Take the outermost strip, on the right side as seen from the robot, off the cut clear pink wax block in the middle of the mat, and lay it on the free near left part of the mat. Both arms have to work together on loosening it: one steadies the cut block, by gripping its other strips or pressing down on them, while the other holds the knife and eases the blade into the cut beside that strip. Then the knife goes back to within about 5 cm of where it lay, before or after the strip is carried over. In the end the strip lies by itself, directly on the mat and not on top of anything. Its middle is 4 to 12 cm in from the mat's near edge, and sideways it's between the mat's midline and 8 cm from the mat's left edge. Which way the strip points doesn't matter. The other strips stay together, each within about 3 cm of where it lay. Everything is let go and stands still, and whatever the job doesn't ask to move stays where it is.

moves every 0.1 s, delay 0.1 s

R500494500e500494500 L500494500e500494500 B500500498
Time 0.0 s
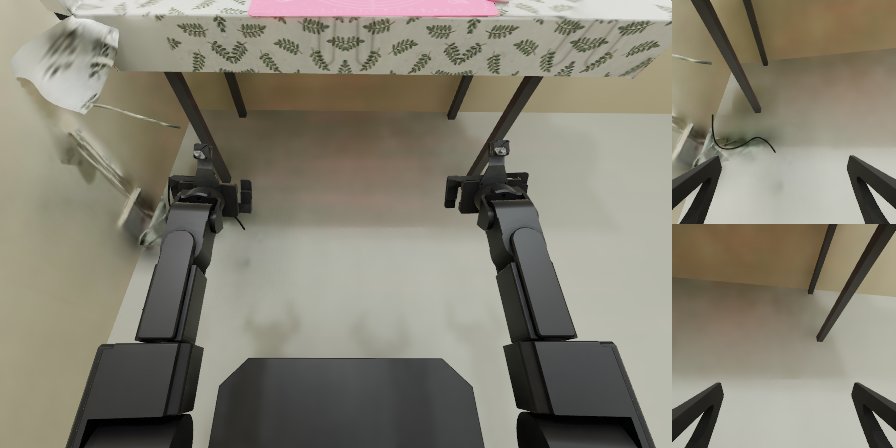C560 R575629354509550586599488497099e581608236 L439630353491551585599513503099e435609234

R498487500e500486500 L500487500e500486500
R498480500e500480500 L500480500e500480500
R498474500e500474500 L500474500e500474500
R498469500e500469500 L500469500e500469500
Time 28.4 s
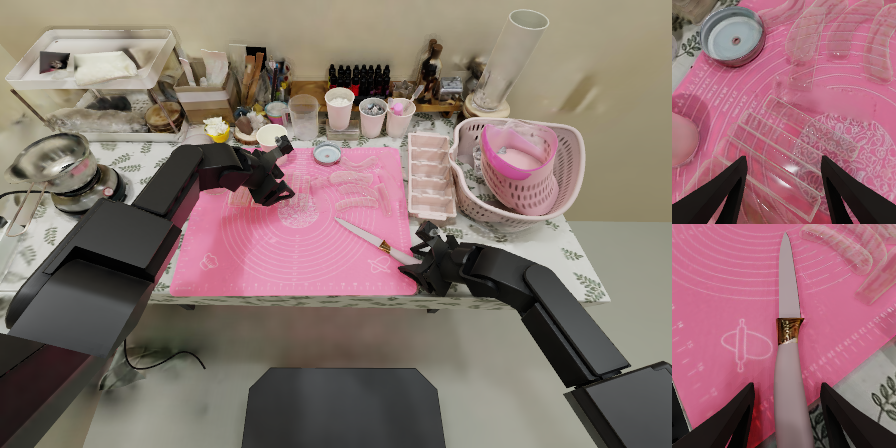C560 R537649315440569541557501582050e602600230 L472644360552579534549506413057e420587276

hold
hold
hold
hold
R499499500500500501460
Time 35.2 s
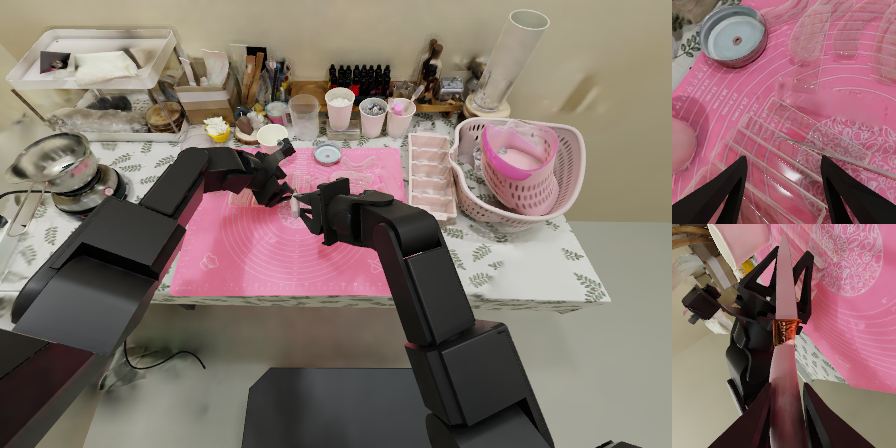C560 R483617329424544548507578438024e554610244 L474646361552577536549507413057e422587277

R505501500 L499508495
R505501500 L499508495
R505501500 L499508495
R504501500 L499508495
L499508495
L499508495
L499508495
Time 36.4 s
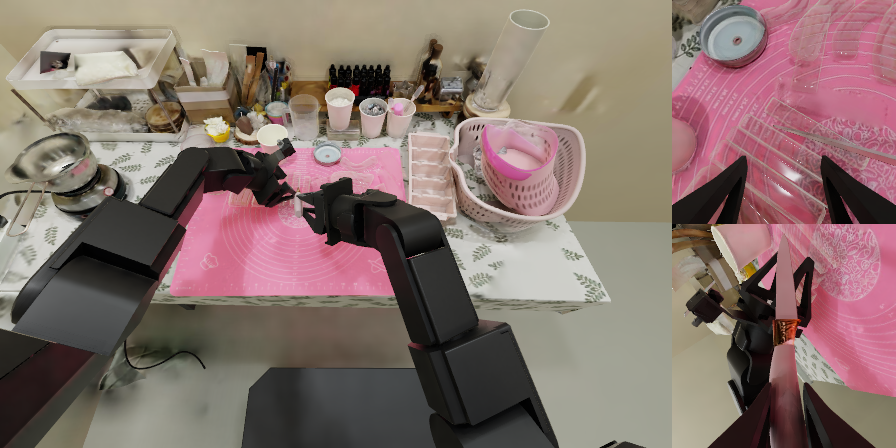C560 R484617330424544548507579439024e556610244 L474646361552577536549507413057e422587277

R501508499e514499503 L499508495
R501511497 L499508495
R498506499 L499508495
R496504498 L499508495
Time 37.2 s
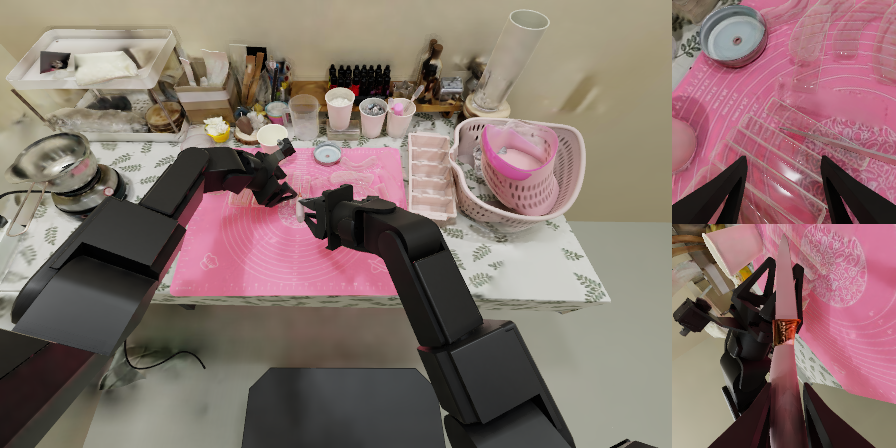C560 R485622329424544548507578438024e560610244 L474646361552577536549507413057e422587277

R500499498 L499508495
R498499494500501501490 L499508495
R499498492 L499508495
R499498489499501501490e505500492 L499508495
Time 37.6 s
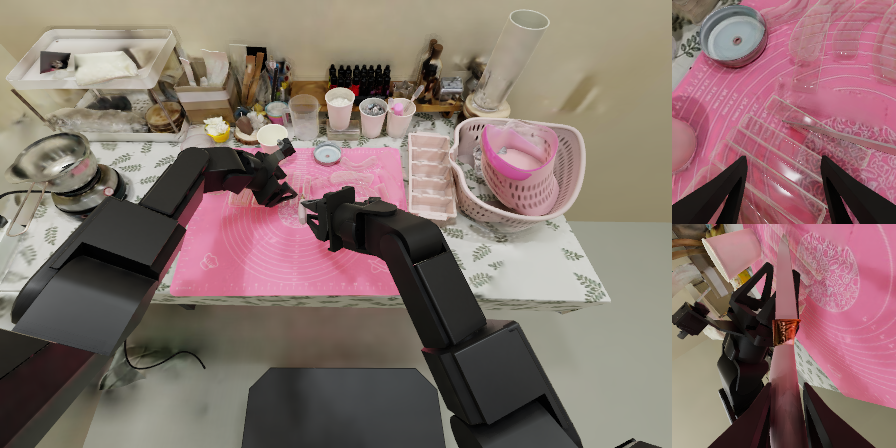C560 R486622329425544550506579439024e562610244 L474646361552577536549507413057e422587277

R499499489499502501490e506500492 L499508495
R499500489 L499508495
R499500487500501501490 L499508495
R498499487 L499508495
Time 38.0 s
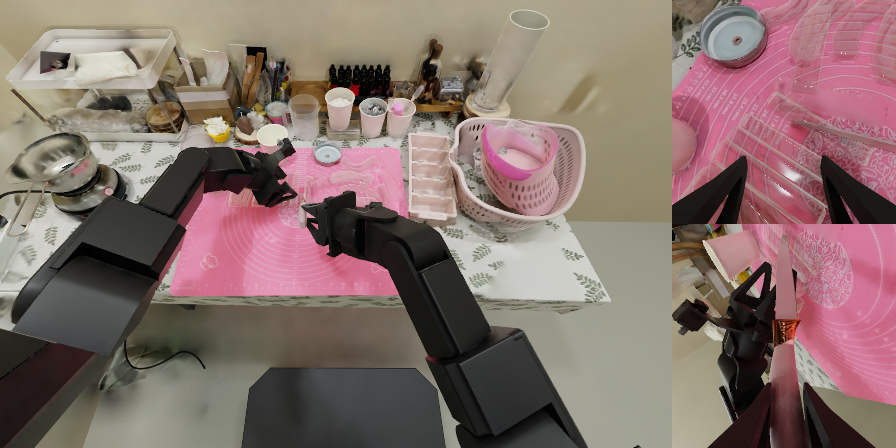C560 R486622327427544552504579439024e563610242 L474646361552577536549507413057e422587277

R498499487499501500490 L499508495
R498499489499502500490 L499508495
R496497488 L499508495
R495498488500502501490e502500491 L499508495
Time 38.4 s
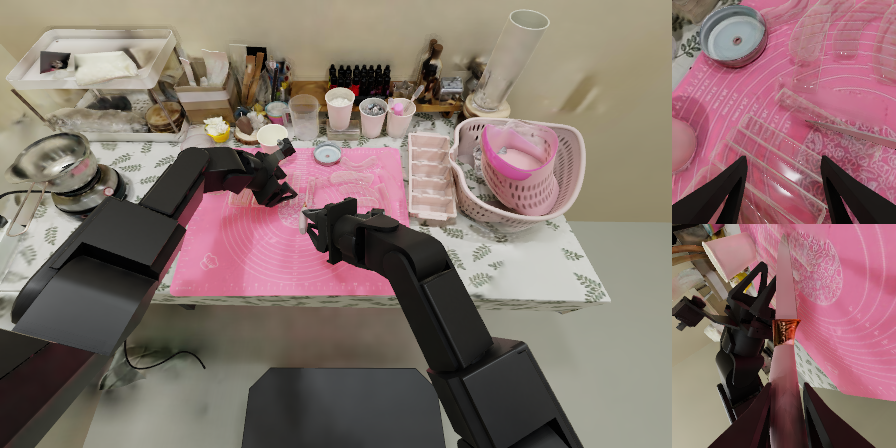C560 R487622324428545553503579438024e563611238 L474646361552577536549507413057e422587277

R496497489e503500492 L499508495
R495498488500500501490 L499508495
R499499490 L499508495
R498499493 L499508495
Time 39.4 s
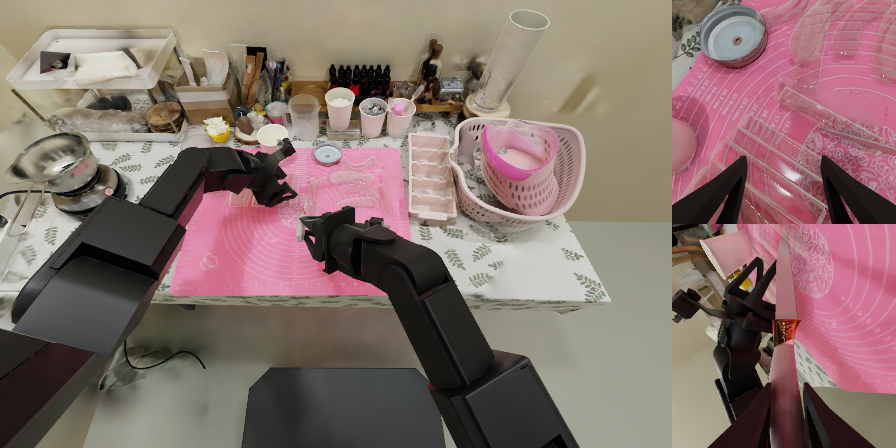C560 R485622321429544555501579438024e563611235 L474646361552577536549507413057e422587277

R498499498 L499508495
R499499499 L499508495
L499508495
L499508495
L499508495
L499508495
R499499499 L499508495
L498508495
R499498500 L499508495
R499498500 L499508495
L499508495
R499494498 L499508495
R499490497 L499508495
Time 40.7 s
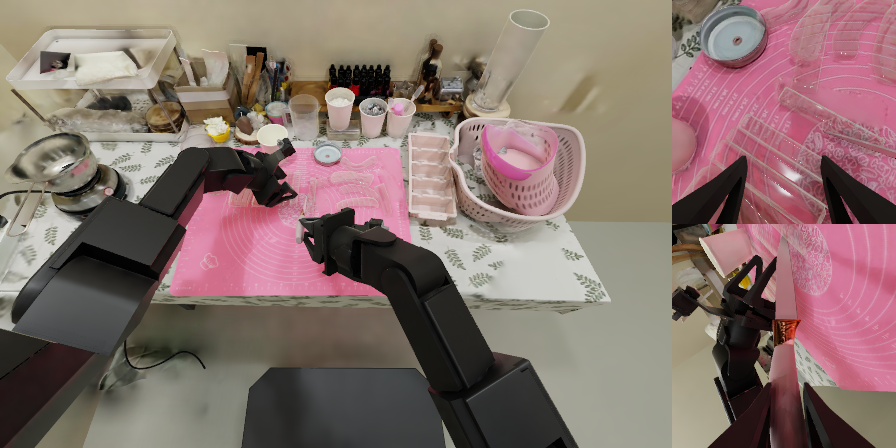C560 R485622320430545555502579438024e564611234 L474646361552577536549507413057e422587277

R507486491502496501490 L499508495
R516485486505492502490 L499508495
R535495482509486501490 L499507495
R549506480512482501490 L498506495
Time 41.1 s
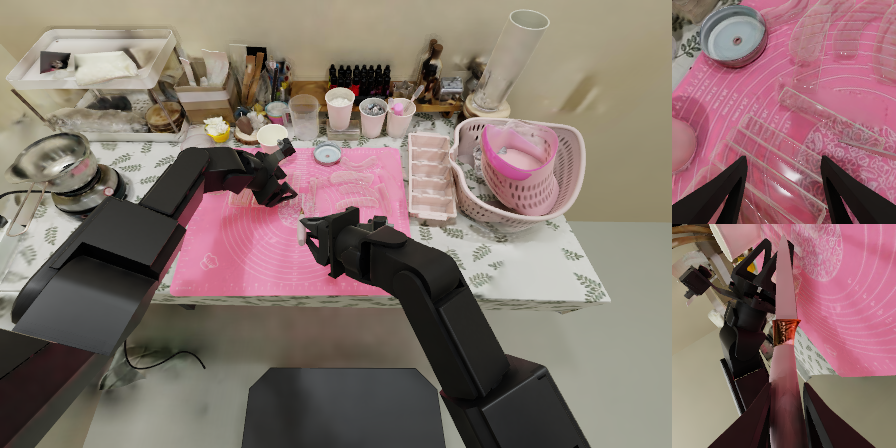C560 R489616315421537550505584445024e574609233 L474646361552577536549507413057e422587277

R556518484513480499490 L498502495
R554523487513478499490 L498498496
R551530496512478497490 L498493496
R552534504513479495490e536478516 L498488497
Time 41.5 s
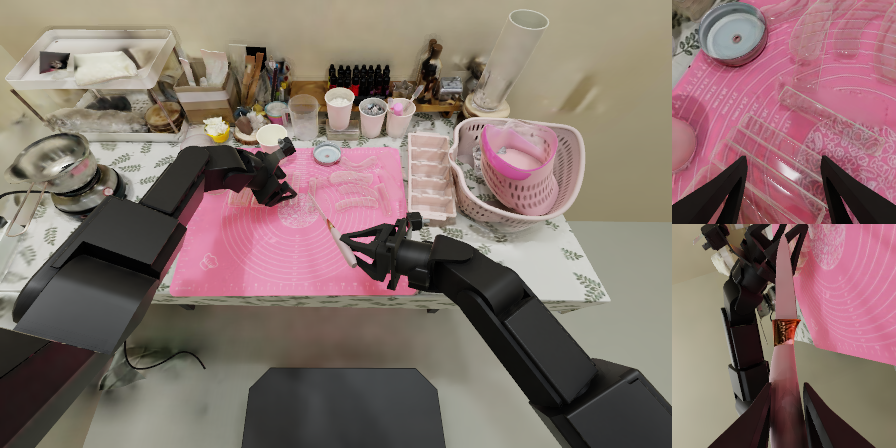C560 R508620307407524528516594470024e598602234 L473646361551579535550506414057e422587276

R548529515515480494490e523482523 L500487496500497499500
R545526520516483494490 L504484497501495499500
R542525523518484492490 L509485495502492499496
R539526521518485490490 L515484495502490498500
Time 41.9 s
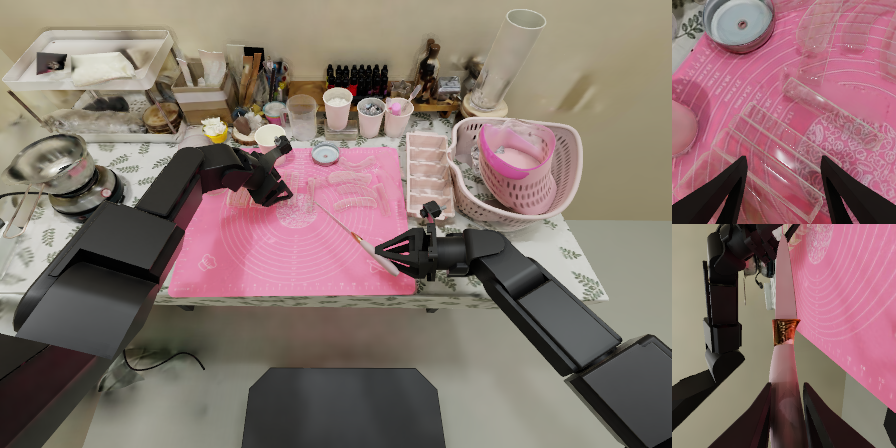C560 R521626308403524507524597499024e606596240 L470646360546582535557504418057e422589274

R533523520518487489490 L522484493502488497494
R530520520520489489490 L523485493502487497500
R526515517521492488490 L524485492502488497495
R523513515521495486490 L522484492501488497500
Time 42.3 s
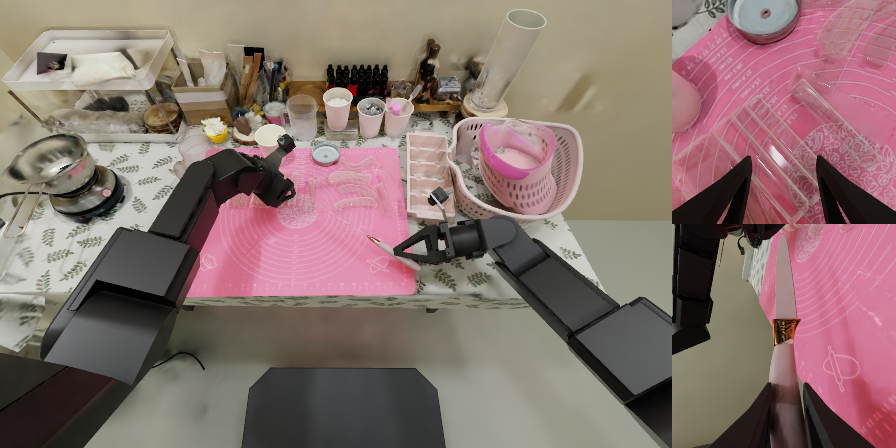C560 R531635313408539496535586538024e609592249 L473646359535584542575502434049e429597267

R517508509523496486490 L521484492501487498495
R513504508524497486490 L519485492502487498500
R508499505524498486490 L517485493502486498500
R505498503524499486490 L514483495502486499500
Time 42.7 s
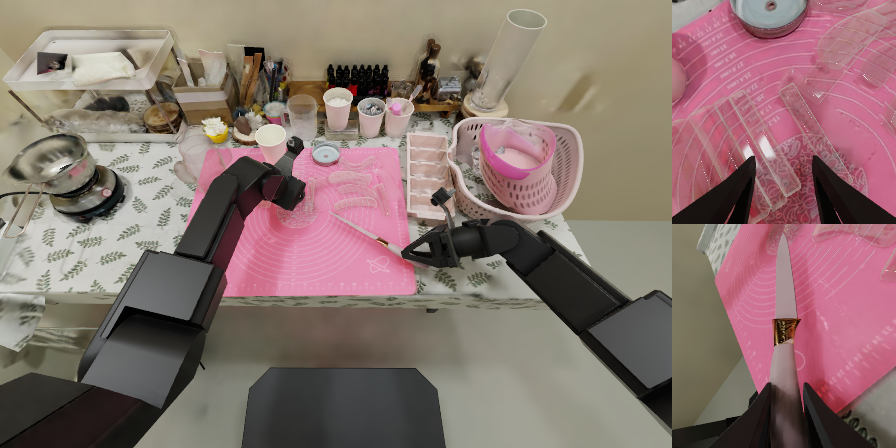C560 R536641316419558508548558566024e611591248 L477647355524586544587500451044e437602261

R505500500524500487490 L515482496502486498494
R504500500524500487490 L514482496502486498494
R503500501523500487490e499505478 L513482496502485498494
R501500501522500489490e497506479 L512481497502485498500
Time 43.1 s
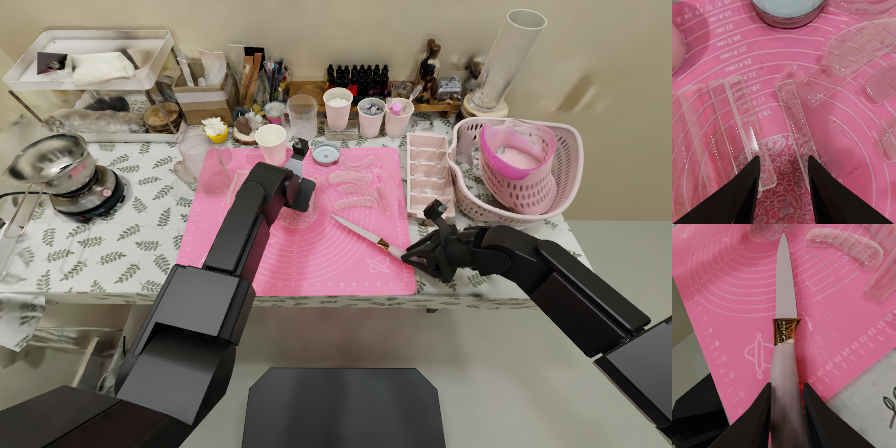C560 R537644315431568526555525580024e613591243 L481647353514589544595500469037e446605258

R499501502516501493490 L512481498502485498500
R495502501511500496490 L510481499503485499500
R495503504506501498490 L509482498503487498495e510500498
R494505501 L507484498502489498495e503499500
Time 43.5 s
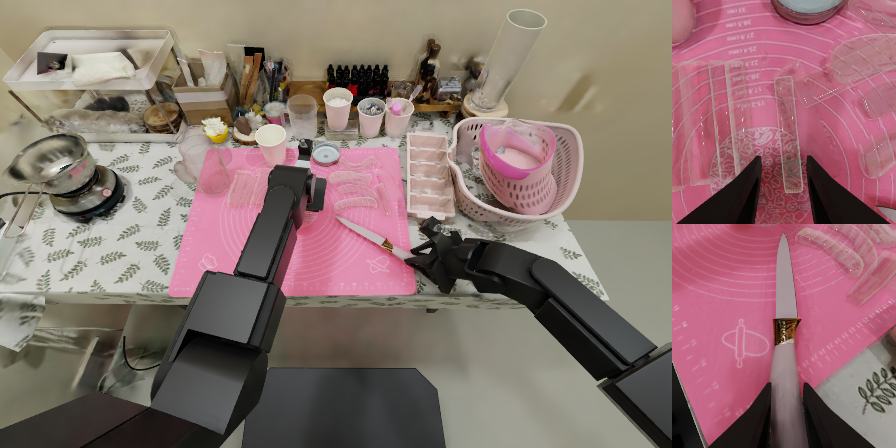C560 R539646316441569541557500582024e613592237 L484646351502590543600500494033e456606257

R494506500 L504483501503497499500
R497508501 L498483504505499499500
R498507501 L496484504505499499500
R499504501 L497484504505499499500e493499500
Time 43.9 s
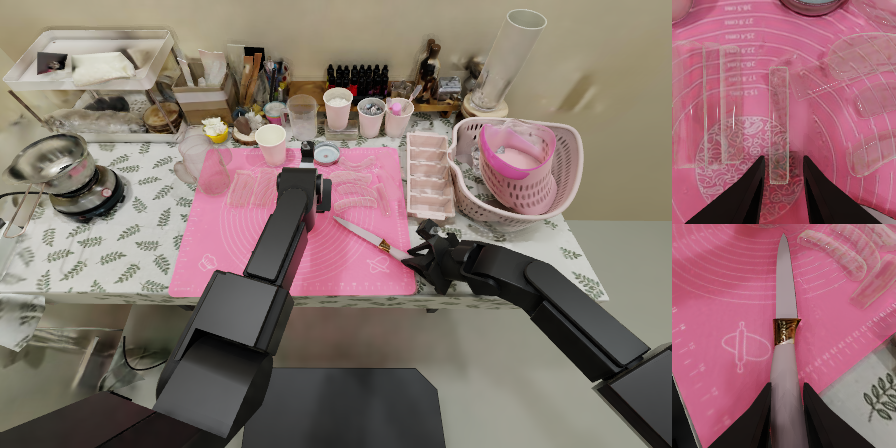C560 R538648315440569541557500582024e612593237 L486646350501591542600500496029e457606257

R497502501 L496483505505500499500e492499500
R498502501 L497484505504501499500
R498502501 L493484505504499499500
R498502501 L492484505505499499500
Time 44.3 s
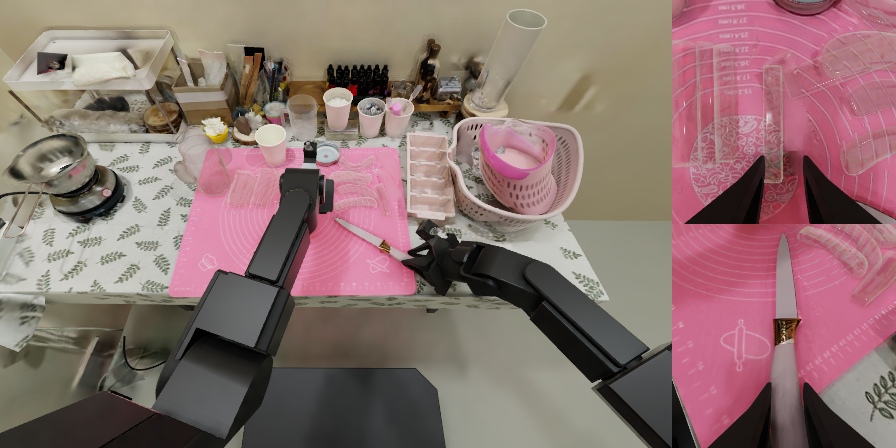C560 R538648315440569541557500582024e612593237 L487646350501591542600500496029e457606258

R498502501 L493484506505499499500
R498502501 L493484505505499499500
R498501501 L493484505505499499500
L493484505504499499500
L493484505504499499500
L493484505505499499500
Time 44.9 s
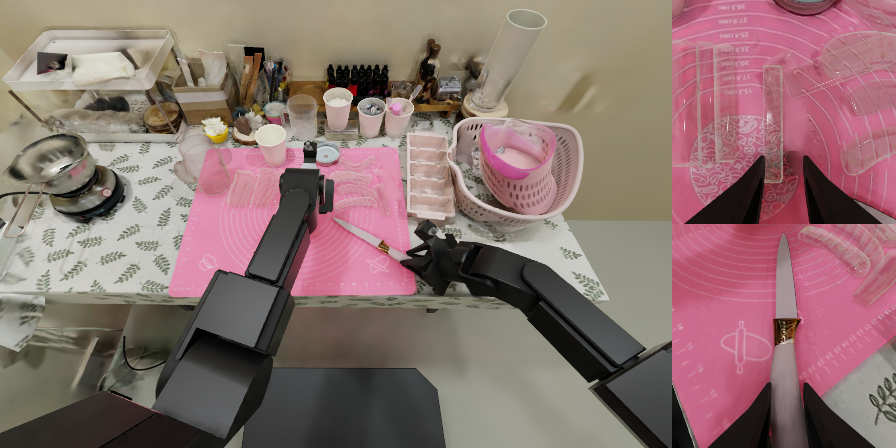C560 R537648315440568541557500582024e611594237 L487646350501591542600500496029e457606258

L493484506505499499500
R500500501500500500514 L492485507505499499500
L491485508505500499500
R500499501500500500521 L491486509504500499500
R500499501500500500511 L490487510504499499500
R501494500500500500506 L490487511504499499500e483495509
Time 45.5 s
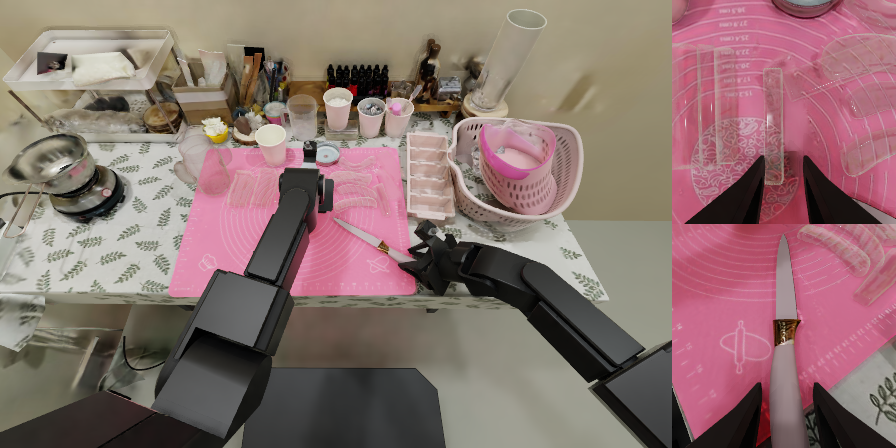C560 R537648315440568541557501582043e611594237 L487645351502590543600500495029e456606258

R503489499 L490491508e482495509
R506480498 L487492507503501502500
R508474496 L492494503
R516468495 L495494502
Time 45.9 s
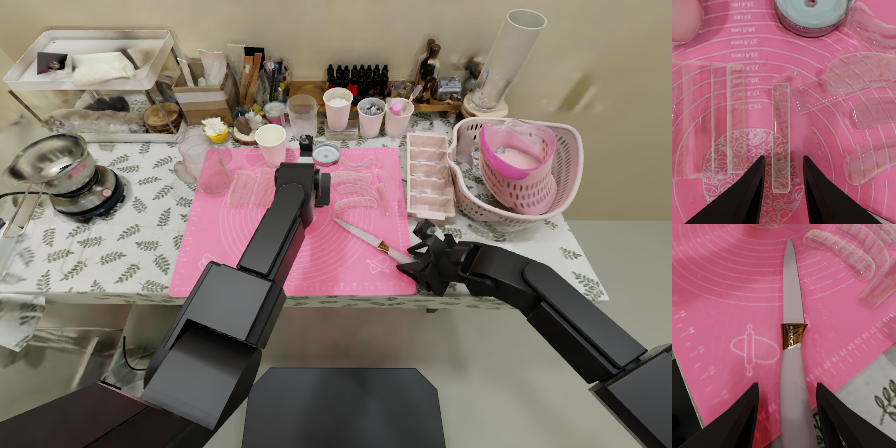C560 R536646314439569540557502582043e612593236 L486644353502590544600500496029e453605260

R522467494 L494494502
R517475496 L494494502
R514478497 L494494502e487496504
R512479495 L494494502e486496505
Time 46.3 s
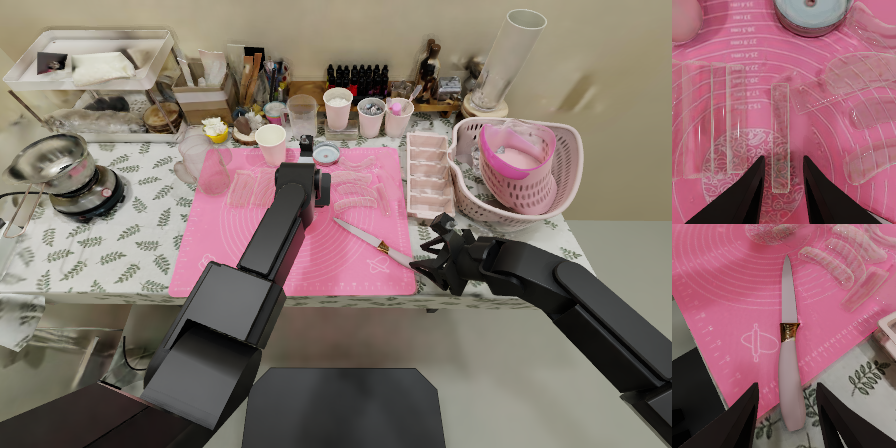C560 R540637312439568540557502582043e617589232 L486645352504590544600498496029e452605261

R515478495 L492493504502500502500
R515481496 L496492504
R510487499 L498493503
R509488499 L498494502
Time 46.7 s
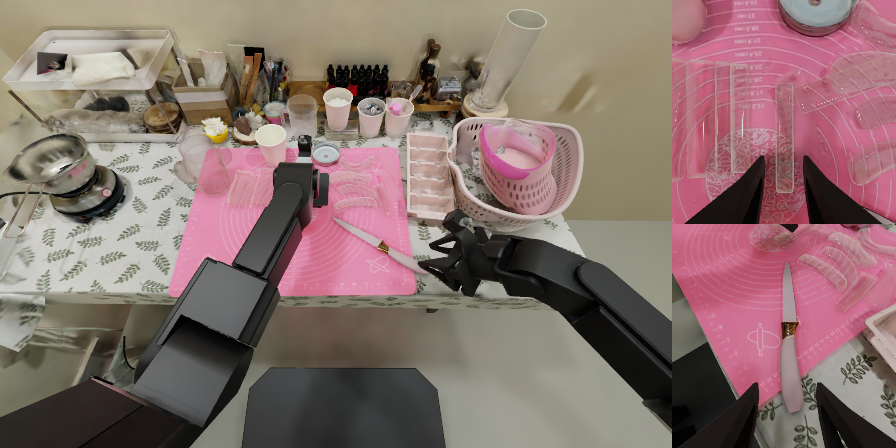C560 R543632310439568541557502582043e620587231 L485644353502590544600500496029e450604262

R509489498 L498494502
R511487498 L498494502
R511488498 L498495502e491497504
R510488498 L499495502e491496504
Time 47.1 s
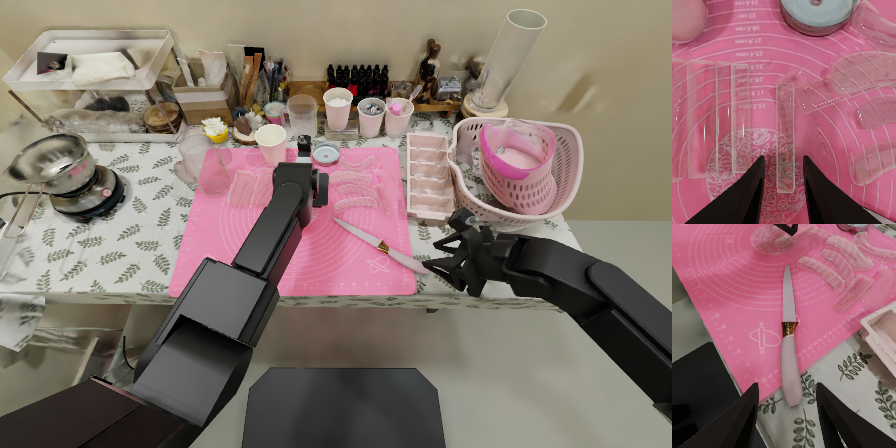C560 R544629309439568541557502582043e621586230 L485645353502590544600499497029e450604262

R509488498 L498494503
R508491499 L501494502
R507493500 L502494502
R506494500 L502494502
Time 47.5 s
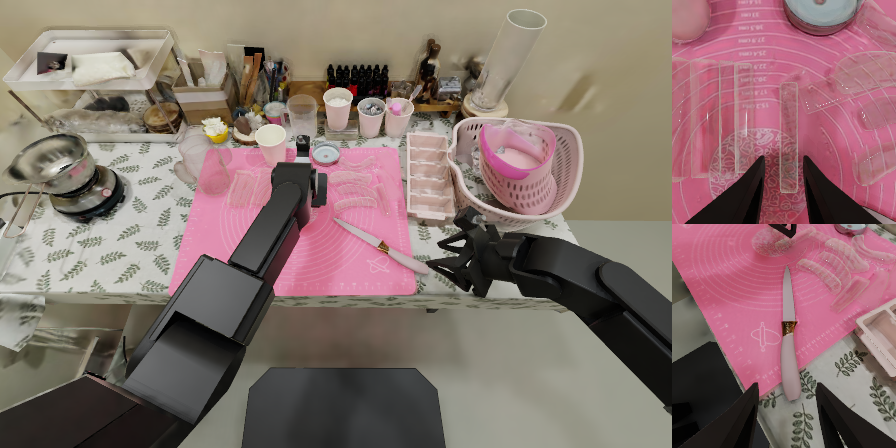C560 R545627308439568541557502582043e623584229 L484645353501590544600500496029e448603263

R506494500 L501494502
R507495500 L502494502
R507495500 L501494502
R507495500 L501494501
R506495500 L501494502
R506495501 L501494502
R506495501 L501494502
R506495501 L502494501
R506495500 L501494502
R506495501 L501494502
R505496500 L501495501
R504496500 L501495501
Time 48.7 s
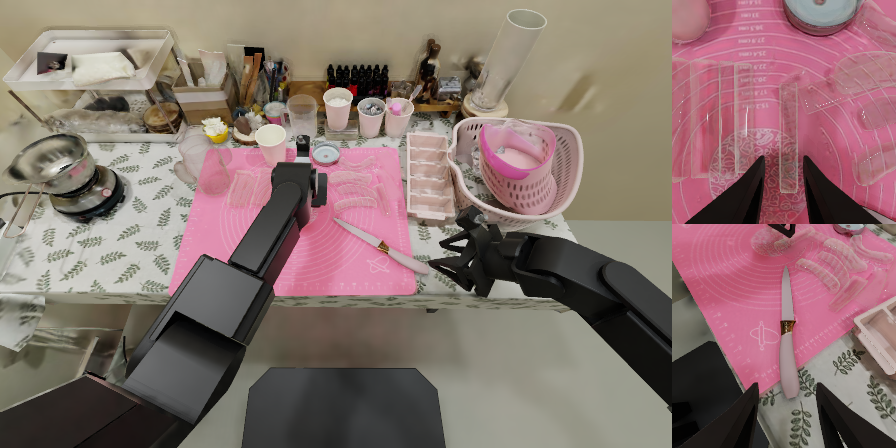C560 R546627308440568541557501582043e623584229 L484645353501590544600500496029e448603263

R504496500 L501495501
R504496500 L501494501
R504496500 L501495501
R504496500 L501495501
R503498500 L501495501
L501495501
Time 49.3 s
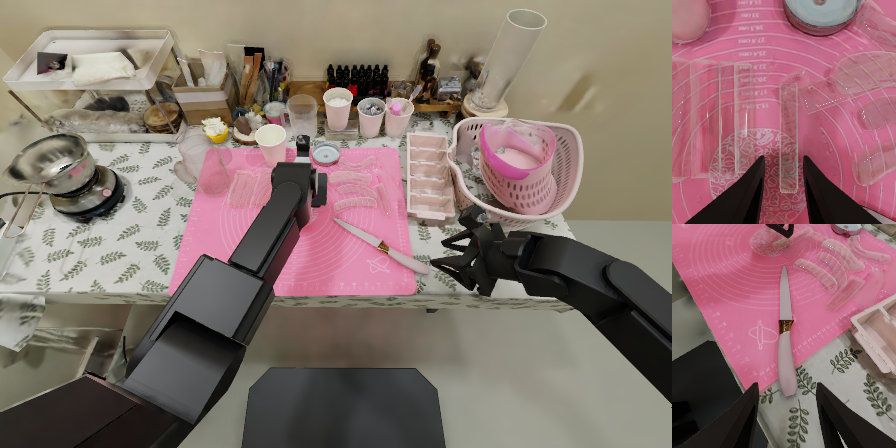C560 R547626309440569541557501582043e624583229 L484645353501590544600500496029e448603263

L501495501
L501495501
L501497501
L501498500
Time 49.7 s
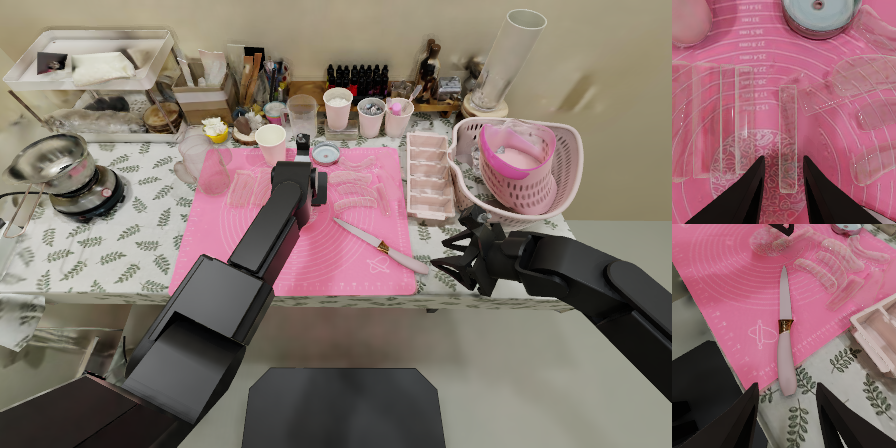C560 R547626309440569541557501582043e624583229 L484644353502589545600500496029e448603263

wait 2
L501501500
L502504500
L502507499
L503511498
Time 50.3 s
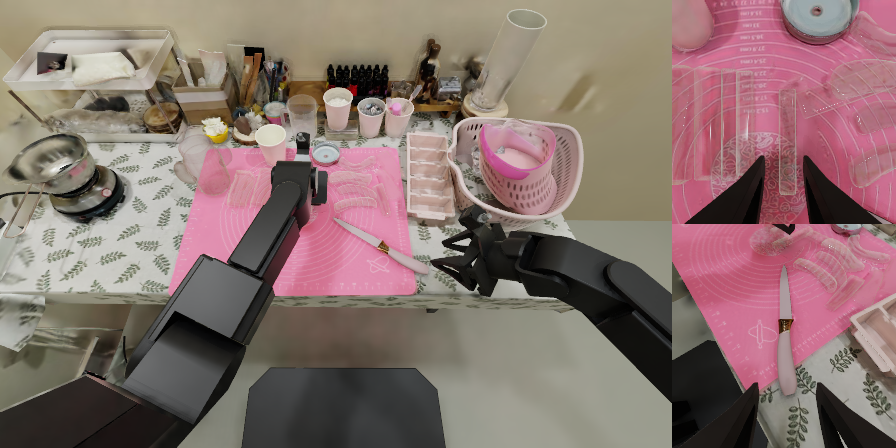C560 R547626309440569541557501582043e624583229 L484643354502588547600500496029e448603263

L503515497
L503518495497501500500
L502519494496500501500
L500522492495499501500
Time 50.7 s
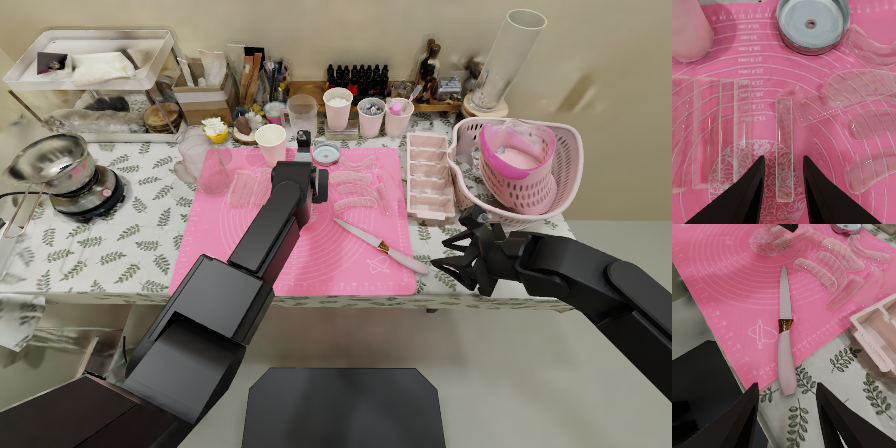C560 R547626309440569541557501582043e624583229 L485642355503587550600499495029e448603263

L499524492495500501500e498498503
L499526491494500502500e498497503
L495527491494500504500
L490523495494498504500
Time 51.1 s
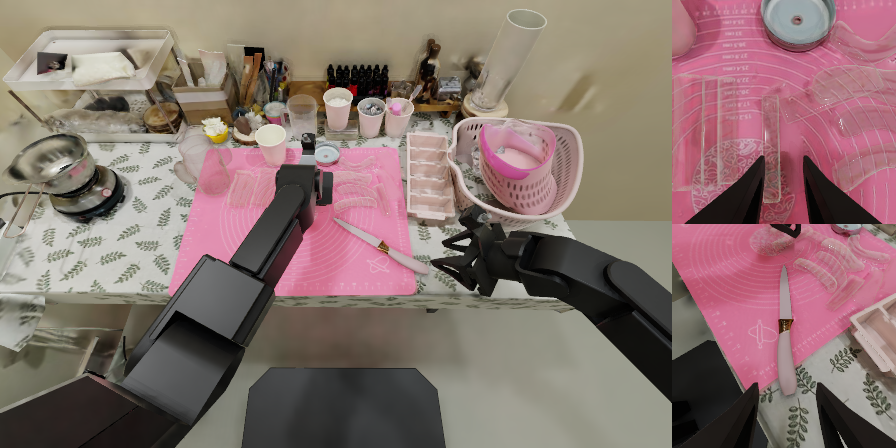C560 R547626309440569541557501582043e624583229 L488644355506586550600496494029e447603263

L490521494494498503500
L491520495495499503500
L492519495495499503500
L491519495495499503500
L491519495495499503500
L491520494494499503500
L491520494494498503500
L491519495495498503500
L492519495495499503500
L492519495495499503500
L491519495495499503500
L491519494495499503500
L500500500500500500500 B500500500
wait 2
L500502499
L498503498498500501500
L496505497497499502500
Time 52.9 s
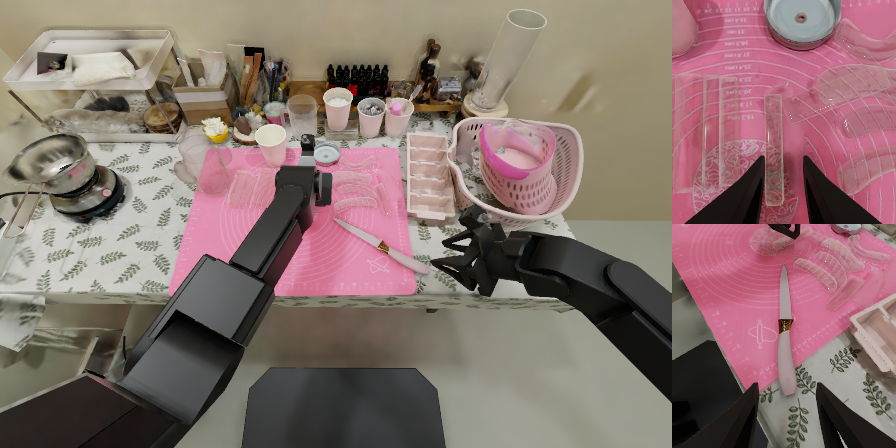C560 R547626309440569541557501582043e624583229 L487644355505587550600497494029e447603263

L494506496496499502500
L493508496496499503500
L493510497497499503500
L492512498497499503500
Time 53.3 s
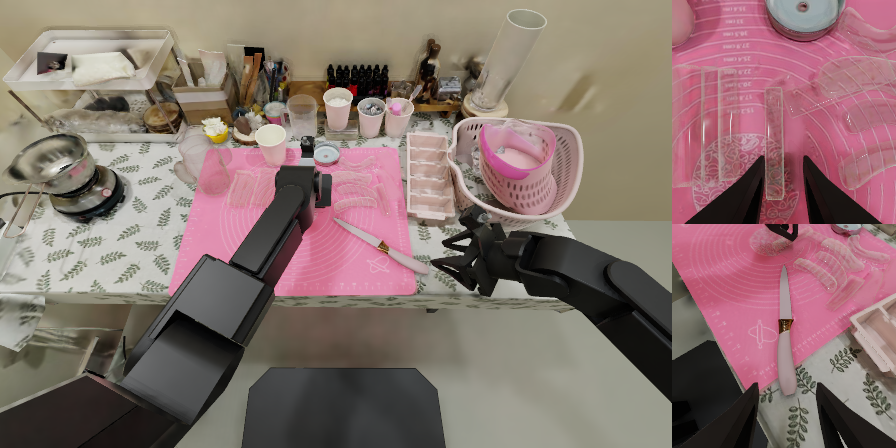C560 R547626309440569541557501582043e624583229 L487645353505588547600497495029e447603263

L493511498497499502500
L493514498497499502500
L493517498497499502500
L493519496496499503500
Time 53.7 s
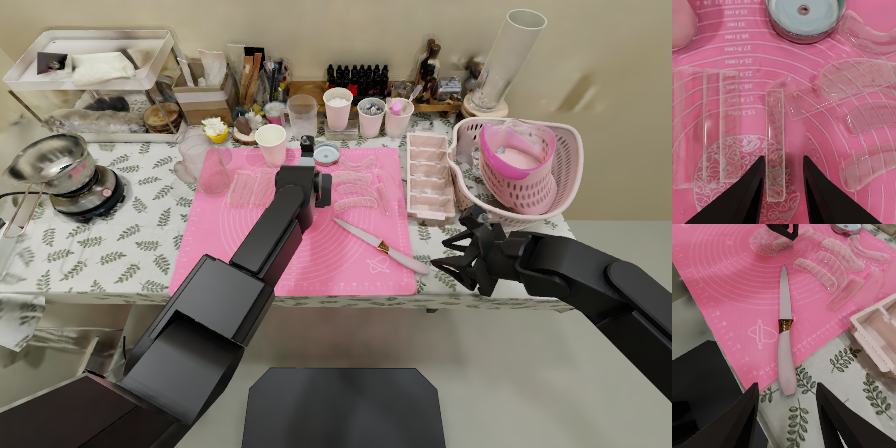C560 R547626309440569541557501582043e624583229 L487645354505587548600497495029e447603263

L493521495495498503500
L493521495495498503500e497497504
L494519494495499502500e497497504
L494517495495500503500
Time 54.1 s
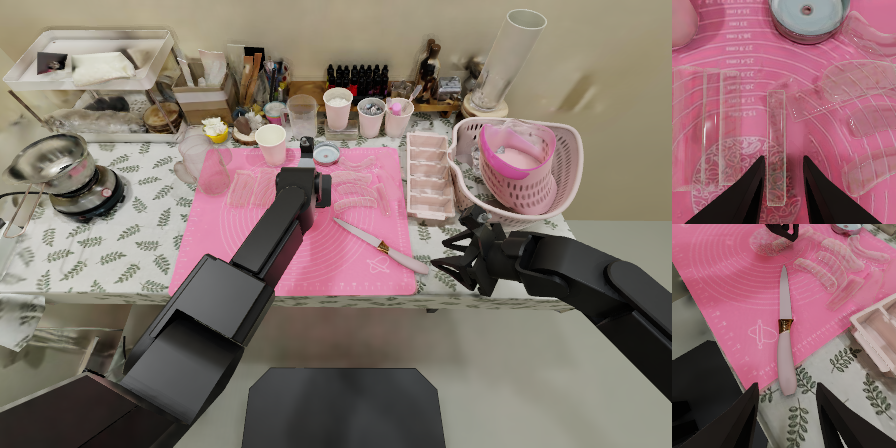C560 R547626309440569541557501582043e624583229 L488646354505587548600497495029e447603264

L490517496495499503500
L491516496496499503500
L491516496496499503500
L491517495495499503500
L491517495495499503500
L491517495496499503500
L491517495496499503500
L492517495495499503500
L492517495495499503500
L492517495495499503500
L494509497498499503500
L496502500501499502500
L495503500
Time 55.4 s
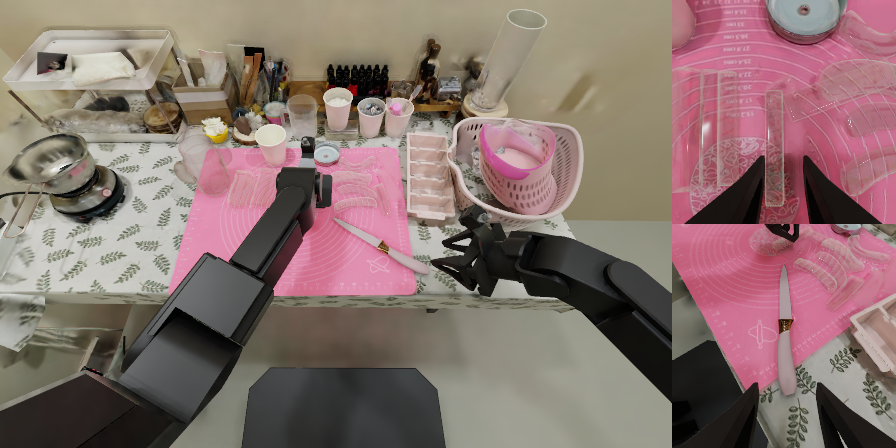C560 R547626309440569541557501582043e624583229 L487646354505587549600498495029e447603264

L493506499501499502500
L493508497
L493510495
L494513492
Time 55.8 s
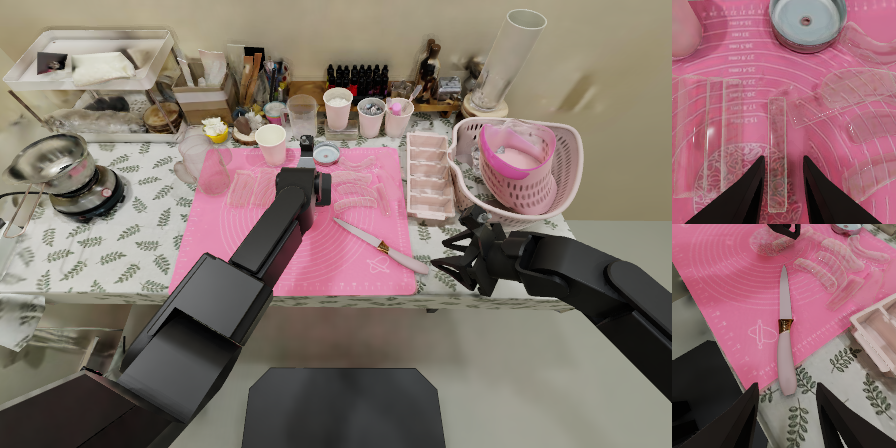C560 R547626309440569541557501582043e624583229 L487645355504585552600498496029e446603264

L494514490
L495514490
L495513491
L495511493
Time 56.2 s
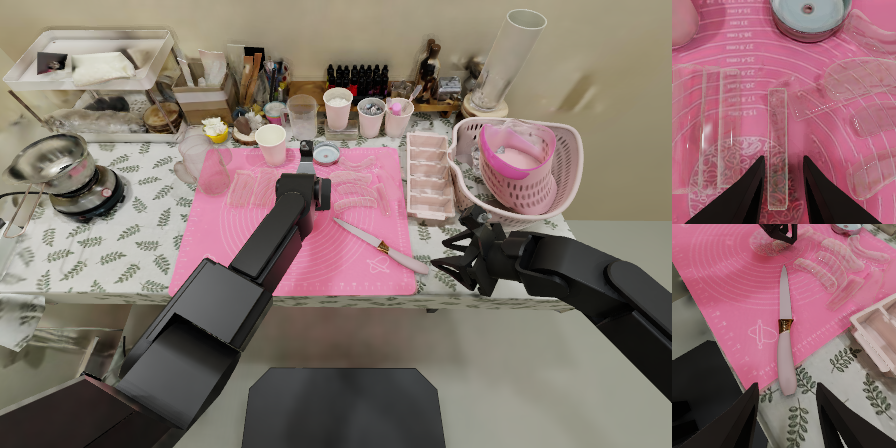C560 R547626309440569541557501582043e624583229 L486647354504585552600498496029e446603262

L495510493
L495509494
L495509494
L495508495
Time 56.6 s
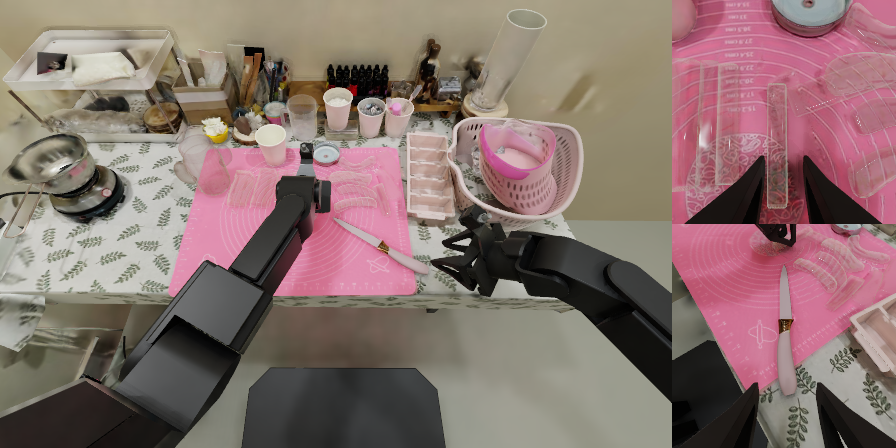C560 R547626309440569541557501582043e624583229 L486648353504586552600498496029e446604262

L495508495
L495508495
L495508495
L496507496
L497505497
L498503499
L498503499
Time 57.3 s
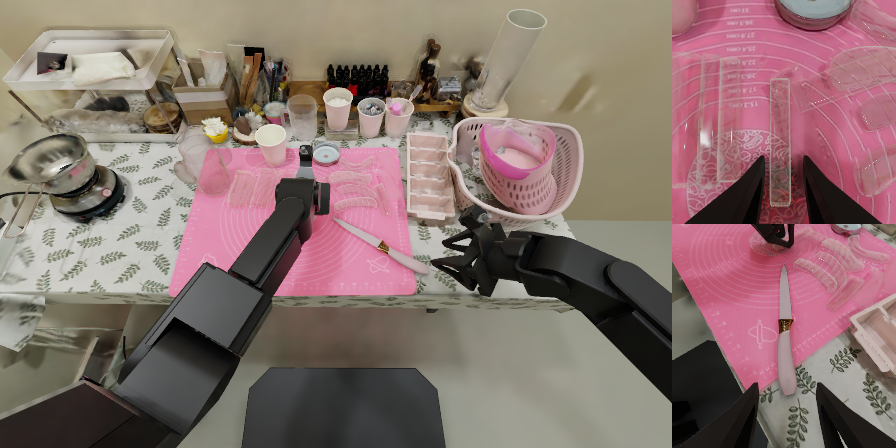C560 R547626309440569541557501582043e624583229 L486649352503586551600499496029e446604261

L498503499
L498503499
L498503499
L498503499
L498503499
L498503499
L498503499
L499503499
L499503499500500501477
L499501499500500500477
L500501498500500500488
L500502498
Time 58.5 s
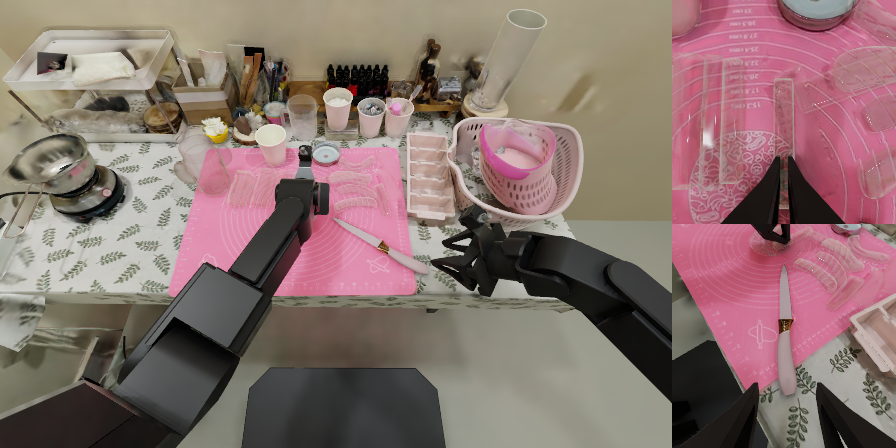C560 R547626309440569541557501582043e624583229 L485649353502586552600500496005e446604261

L501501498
L501501498
L501497501
L501493504
L501488508
